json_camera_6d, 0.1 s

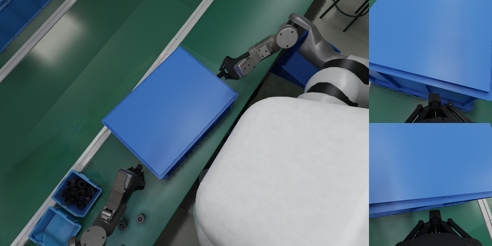R 130 -176 810, -71 34 61, -59 -76 -26, 0. L -149 147 725, 30 -59 75, 92 39 -6, 0. Camera 889, 0 -22 -98
{"right": {"position": [0.130, -0.176, 0.810], "rotation": [-0.379, 0.547, -0.746, -0.591, -0.764, -0.259], "gripper": 0.000}, "left": {"position": [-0.149, 0.147, 0.725], "rotation": [0.256, -0.712, -0.654, 0.920, 0.387, -0.061], "gripper": 0.000}}

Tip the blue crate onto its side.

{"right": {"position": [0.099, -0.189, 0.784], "rotation": [-0.312, 0.546, -0.777, -0.584, -0.756, -0.297], "gripper": 0.000}, "left": {"position": [-0.166, 0.131, 0.701], "rotation": [0.285, -0.688, -0.668, 0.924, 0.382, 0.002], "gripper": 0.000}}
